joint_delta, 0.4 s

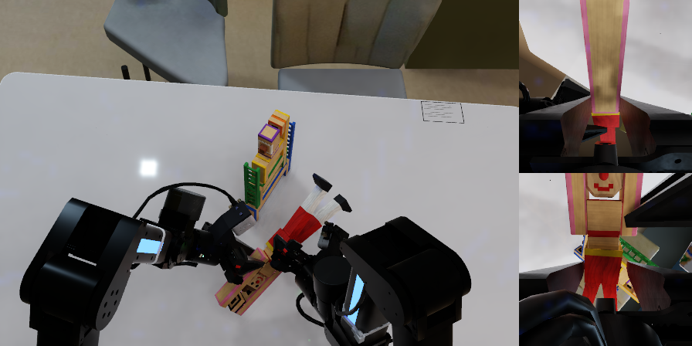R joints 25 121 21 76 0 53, 352 -81 155, 81 37 -45, 12 65 75, 53. L joints -22 124 57 8 49 20, 332 -21 145, 2 -80 -60, 82 36 -44, 31. Camera 6 -11 1023, 50 -2 -86, -4 -100 1

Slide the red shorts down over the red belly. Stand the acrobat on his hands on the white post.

R497437445491497499501 L500500500500500500469
